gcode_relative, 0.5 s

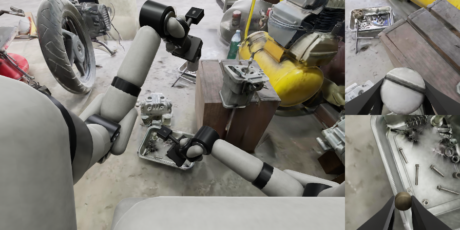R 413 68 113, 28 41 -87, 82 -57 0, 19. L 625 -7 431, 60 -46 -66, -61 -79 1, 43. Base. Camera 66 61 723, 68 1 -73, 1 -100 -1

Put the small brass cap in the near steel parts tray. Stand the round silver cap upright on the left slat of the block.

T1 G91 G1 X0.0 Y0.0 Z0.0 A0.0 B0.0 C0.0 S5.9
T2 G91 G1 X0.0 Y0.0 Z0.0 A0.0 B0.0 C0.0 S31.7
M100 (base) 24.6 -2.9 0.0
